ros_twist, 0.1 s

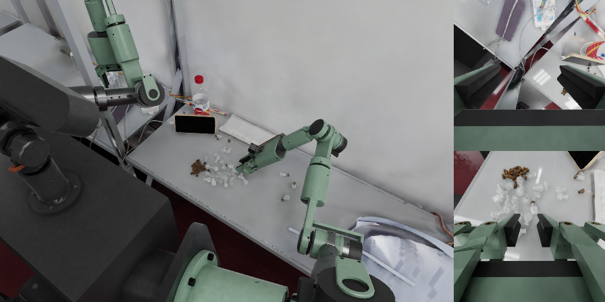R 478 2 47, -17 61 -77, 97 24 -3, 26. L 407 459 240, 0 0 -100, 66 -75 0, 75. Camera -109 -328 953, 52 35 -78, 56 -83 0

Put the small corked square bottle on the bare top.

right_twist: {linear: {x: -0.020, y: 0.129, z: -0.031}, angular: {x: 0.24, y: 0.02, z: 0.44}}
right_gripper: {position: 0.027}
left_twist: {linear: {x: 0.000, y: 0.000, z: 0.000}, angular: {x: 0.00, y: 0.00, z: 0.00}}
left_gripper: {position: 0.075}
